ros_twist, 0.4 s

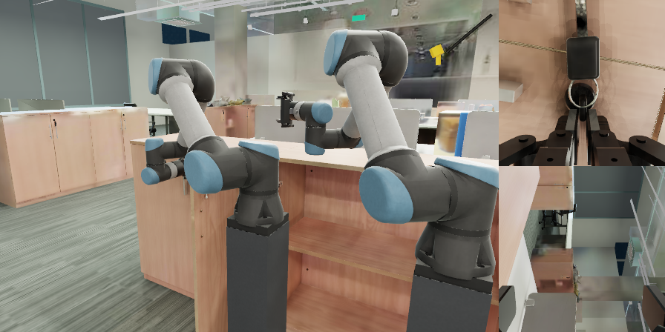R 478 430 603, 49 87 0, 0 0 100, 85. L 391 843 331, 100 0 0, 0 16 99, 6. Camera -803 -215 678, 83 51 -22, 53 -85 0

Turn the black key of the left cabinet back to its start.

right_twist: {linear: {x: 0.000, y: 0.000, z: 0.000}, angular: {x: 0.00, y: 0.00, z: 0.00}}
right_gripper: {position: 0.085}
left_twist: {linear: {x: 0.000, y: 0.005, z: 0.009}, angular: {x: -0.70, y: 0.01, z: 0.00}}
left_gripper: {position: 0.000}
